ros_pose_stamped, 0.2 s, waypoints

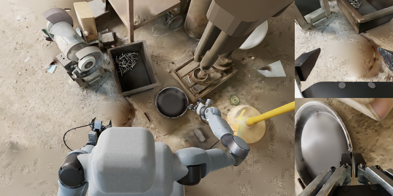R 429 -377 35, 40 39 -83, -28 -81 -51, 5. L 294 226 229, 79 -9 -60, -12 -99 -2, 101. Camera 21 -49 1541, 30 -1 -95, 0 -100 1
right_pose: {position: {x: 0.4292, y: -0.3767, z: 0.0349}, orientation: {x: -0.938, y: 0.191, z: -0.164, w: 0.239}}
right_gripper: {position: 0.0052}
left_pose: {position: {x: 0.2943, y: 0.2263, z: 0.2290}, orientation: {x: 0.893, y: -0.058, z: 0.447, w: 0.020}}
left_gripper: {position: 0.1014}

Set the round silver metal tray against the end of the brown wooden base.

right_pose: {position: {x: 0.4458, y: -0.3861, z: 0.0280}, orientation: {x: -0.936, y: 0.194, z: -0.167, w: 0.241}}
right_gripper: {position: 0.0000}
